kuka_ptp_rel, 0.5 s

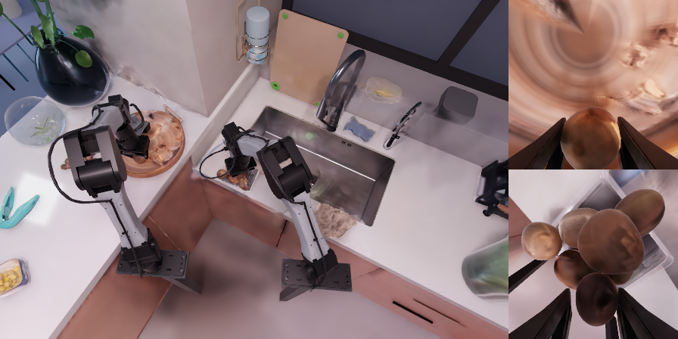R joints 36 137 93 -40 -4 6, 365 23 86, 5 11 -99, 49 -87 -8, 43. L joints 19 116 83 -56 0 22, 354 373 182, 1 0 -100, -5 -100 0, 45. Camera -141 -50 1094, 46 1 -89, 7 -100 2

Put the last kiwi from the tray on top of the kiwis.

R: PTP_REL {A1 -1.56, A2 -10.48, A3 -2.67, A4 -8.02, A5 0.01, A6 -1.59}
R: GRIP(41.8)
L: PTP_REL {A1 -6.22, A2 -3.81, A3 6.14, A4 -9.88, A5 -0.11, A6 3.45}
L: GRIP(43.1)
